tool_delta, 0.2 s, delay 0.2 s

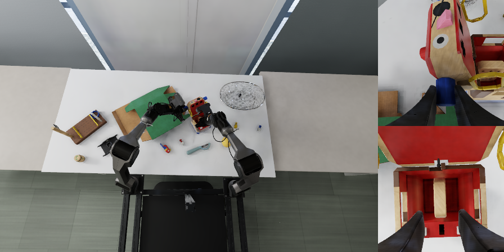R 121 978 371, -19 93 32, 87 1 49, 36. L -1 945 431, 64 68 36, 48 1 -88, 20. Camera 1108, 3 95 32, 100 -3 0

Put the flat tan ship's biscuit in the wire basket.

R500500519500500500501 L500502501499499501480
